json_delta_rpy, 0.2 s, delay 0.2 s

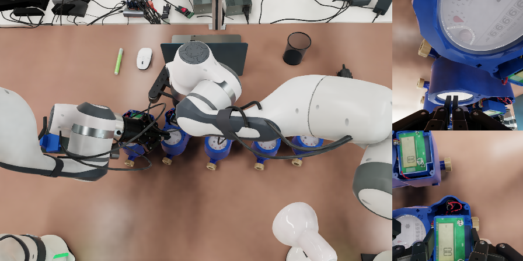R 456 123 121, 7 19 -98, 94 -35 0, 52. L 379 169 118, 19 -69 -70, 97 25 1, 4. Camera 10 8 957, 42 7 -90, 5 -100 -5

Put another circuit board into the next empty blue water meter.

{"right": {"position": {"x": -3.0, "y": -1.7, "z": -0.7}, "grip": 0.14}, "left": {"grip": 0.04}}
